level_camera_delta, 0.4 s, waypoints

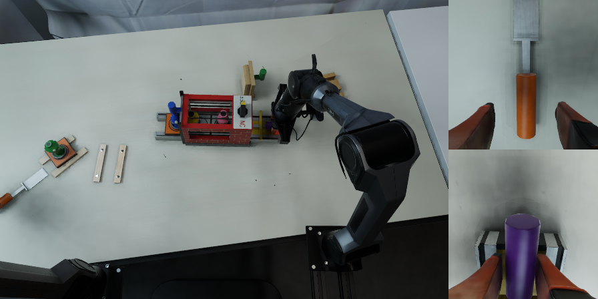R 165 822 362, -11 99 0, -2 0 -100, 22. L -564 798 149, 11 99 9, 70 -1 -71, 48. Camera 869, 2 94 33, 100 -2 0

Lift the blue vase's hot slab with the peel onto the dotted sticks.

R500500500500500500489 L496503499500501501501
